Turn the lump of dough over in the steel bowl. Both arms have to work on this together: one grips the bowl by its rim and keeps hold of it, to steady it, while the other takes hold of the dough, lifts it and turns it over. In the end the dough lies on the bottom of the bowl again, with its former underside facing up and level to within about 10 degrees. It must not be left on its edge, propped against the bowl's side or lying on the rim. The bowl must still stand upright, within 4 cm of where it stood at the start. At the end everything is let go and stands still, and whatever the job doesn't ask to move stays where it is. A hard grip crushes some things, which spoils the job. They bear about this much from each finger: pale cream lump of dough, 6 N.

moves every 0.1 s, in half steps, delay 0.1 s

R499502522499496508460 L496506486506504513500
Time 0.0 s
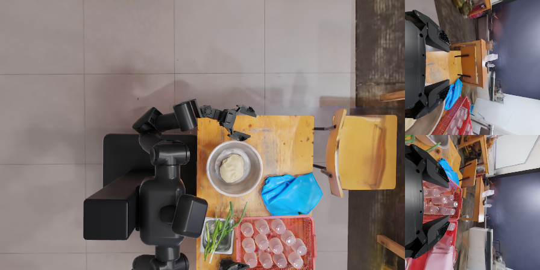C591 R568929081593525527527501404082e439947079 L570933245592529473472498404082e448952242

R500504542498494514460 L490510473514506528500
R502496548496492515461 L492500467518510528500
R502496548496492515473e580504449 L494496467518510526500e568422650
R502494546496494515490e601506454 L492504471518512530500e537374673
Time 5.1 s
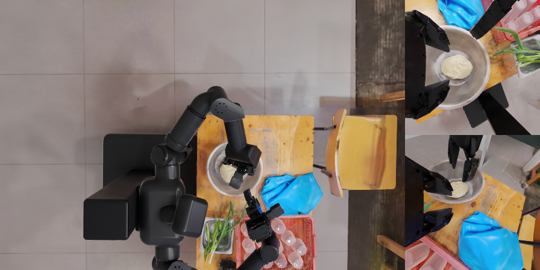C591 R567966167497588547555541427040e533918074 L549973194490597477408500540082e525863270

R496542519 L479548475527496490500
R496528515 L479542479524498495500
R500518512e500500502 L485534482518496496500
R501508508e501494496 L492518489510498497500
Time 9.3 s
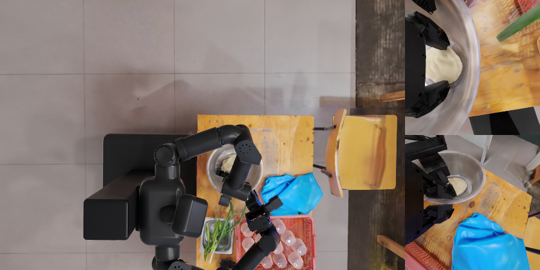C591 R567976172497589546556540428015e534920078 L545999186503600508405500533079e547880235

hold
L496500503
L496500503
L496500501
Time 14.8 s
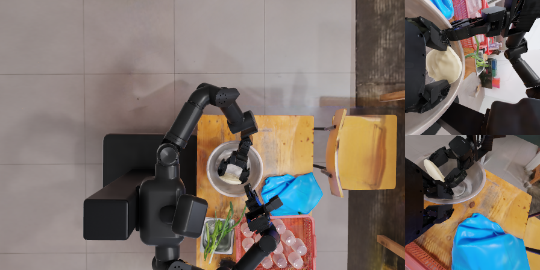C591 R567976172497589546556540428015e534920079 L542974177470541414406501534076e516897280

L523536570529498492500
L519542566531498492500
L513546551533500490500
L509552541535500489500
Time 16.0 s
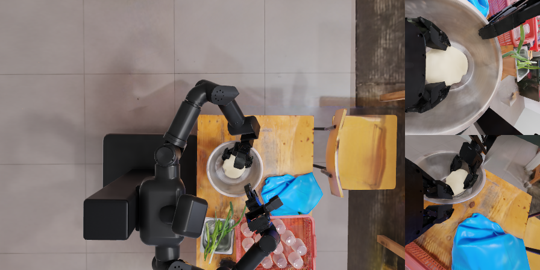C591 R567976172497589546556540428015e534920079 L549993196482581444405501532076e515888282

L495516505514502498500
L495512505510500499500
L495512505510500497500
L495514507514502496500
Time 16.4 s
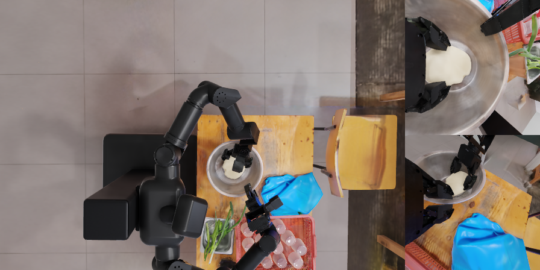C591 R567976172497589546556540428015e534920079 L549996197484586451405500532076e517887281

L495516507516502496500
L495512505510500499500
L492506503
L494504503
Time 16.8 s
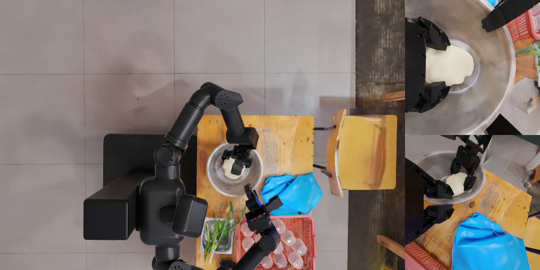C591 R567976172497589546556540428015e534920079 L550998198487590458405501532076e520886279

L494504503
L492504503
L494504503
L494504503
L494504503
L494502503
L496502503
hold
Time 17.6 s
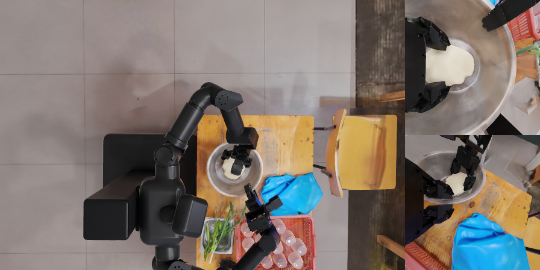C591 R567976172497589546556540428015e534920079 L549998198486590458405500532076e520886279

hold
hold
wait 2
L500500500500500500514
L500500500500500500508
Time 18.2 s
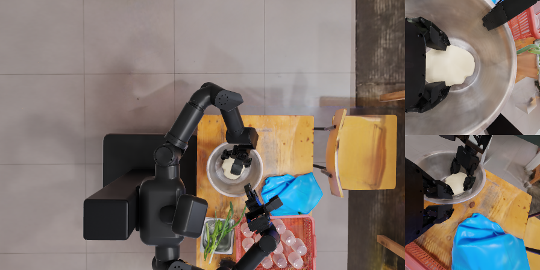C591 R567976172497589546556540428015e534920079 L549998198486590458405500532076e520886279

L502500500500500500506
L504498497
L504498497
L504498499
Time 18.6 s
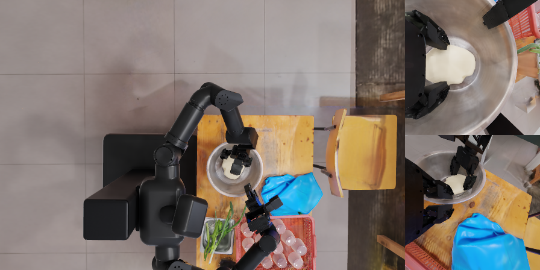C591 R567976172497589546556540428015e534920079 L548998198485590459405499532083e519886279

L504498499
hold
L502480500
L502460500
R500500500502500500525 L502440502502500498500
R500500500502500500525 L504428503
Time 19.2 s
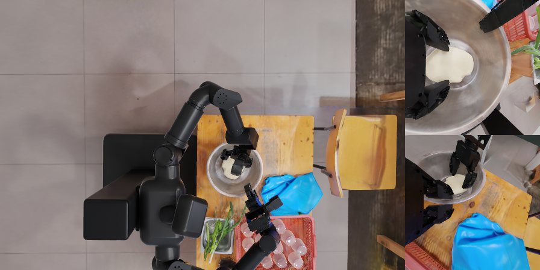C591 R567976172497588547556540428017e534920079 L548993198485590459405499532083e518884280

R500500498500502502520 L504426503502500498500
R502498498500502500509 L506426503503500496500
R503500496 L504426503503500496500
R501498496e503486492 L506426503504500497500
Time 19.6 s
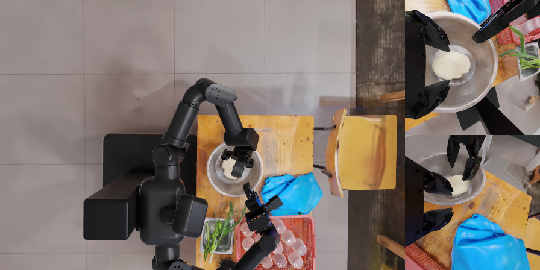C591 R567976172497588547556541428039e534919078 L549979199486591461405499532083e513878283

R503488490e504480487 L506426503
R502478486 L506426503503500496500
R502476486 L504434503
R501484490 L502456502
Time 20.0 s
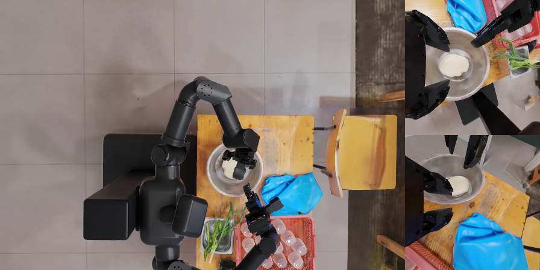C591 R567973170497588547556541428039e534917076 L549964200487592464405499532083e509873285

R502480486 L502482500
R502474484 L500496500
R504472483
R500478486
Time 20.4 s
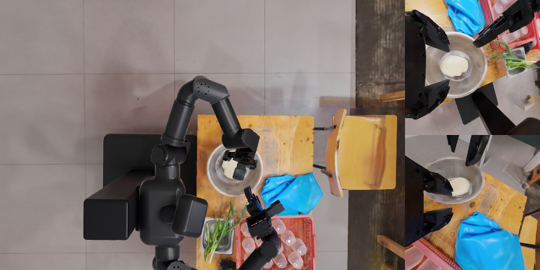C591 R568968168497588547556541428039e535914074 L550960200488593464405500532083e508872285

R501488490
R501490492
R499490492
R501488492
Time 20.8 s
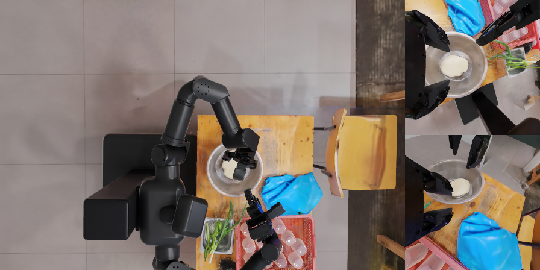C591 R568965166497588547556541428039e535912073 L550960200488593464405500532083e508872285

R501490492
R501490492
R501490492e503482492
R499492494e503482494
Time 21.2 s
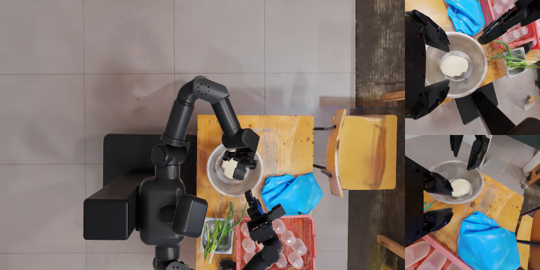C591 R568963165497588547556541428039e535911072 L550960200488593464405500532083e508872285

R499496496
hold
hold
hold
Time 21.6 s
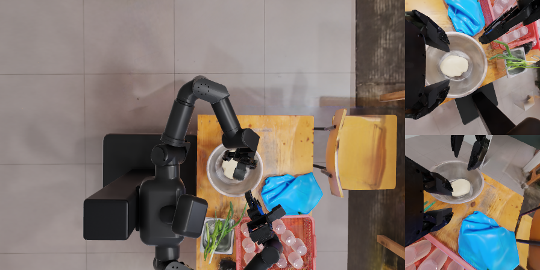C591 R568962165497588547556540428039e535909071 L550960200488593464405500532083e508872285

hold
hold
hold
hold
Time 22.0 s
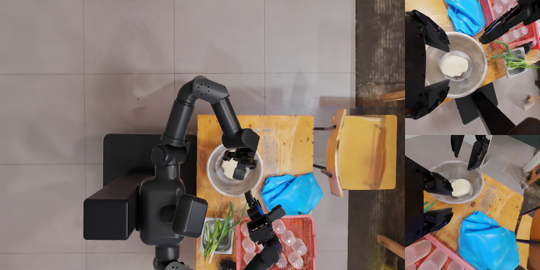C591 R568962164497588547556540428039e535909070 L550960200488593464405500532083e508872285

hold
hold
hold
hold
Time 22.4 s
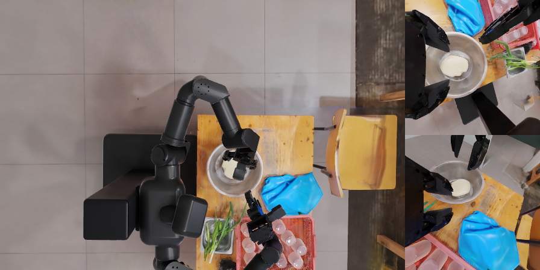C591 R568962164497588547556540428039e535909070 L550960200488593464405500532083e508872285

hold
hold
hold
hold
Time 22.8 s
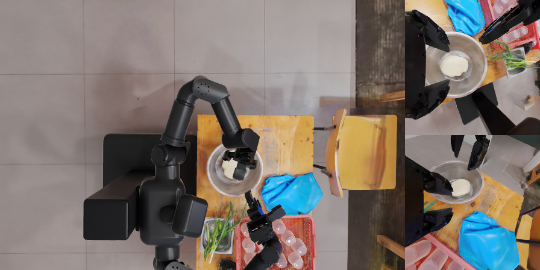C591 R568962164497588547556540428039e535909070 L550960200488593464405500532083e508872285

done
